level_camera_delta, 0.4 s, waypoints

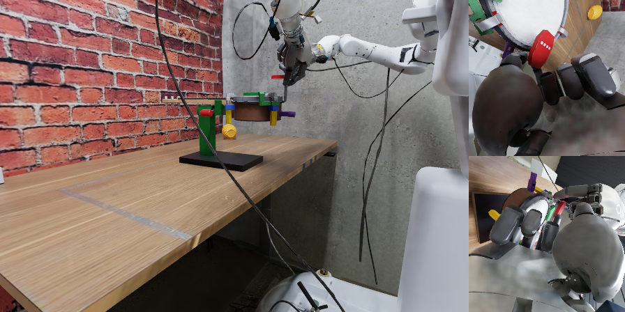R 205 -97 933, -1 48 -88, 88 -42 -23, 26, tips -64 -145 228, -60 -178 227, -30 -140 134, -6 -137 139, 10 -146 127. L 166 -38 865, -42 87 26, 50 -2 87, 6, tips -53 163 213, -53 177 215, -28 153 120, -7 157 116, 12 161 110. Camera 242, 0 22 98, 100 0 0

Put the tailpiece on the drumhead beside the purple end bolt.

R500500500500500500503t501499500i500500500m500500500 L500513500500500500494t500500500m500500500r500500500
